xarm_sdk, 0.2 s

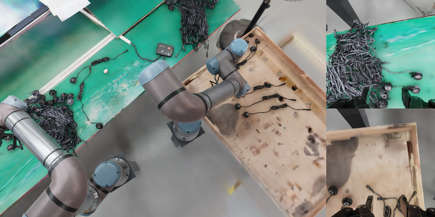R 151 -567 245, 0 0 -100, 100 0 0, 48. L 408 519 396, -1 0 -100, 0 100 0, 56. Camera -97 -16 1508, 19 -12 -97, -53 -85 0
right.set_servo_cartesian([150.6, -567.2, 244.9, -179.8, -0.2, 90.1])
right.set_gripper_position(466)
left.set_servo_cartesian([407.9, 518.9, 396.4, -180.0, -0.4, -179.9])
left.set_gripper_position(546)

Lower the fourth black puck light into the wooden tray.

right.set_servo_cartesian([235.6, -482.0, 261.9, -179.8, -0.2, 99.7])
right.set_gripper_position(465)
left.set_servo_cartesian([407.9, 518.9, 396.4, -180.1, -0.3, -179.8])
left.set_gripper_position(541)
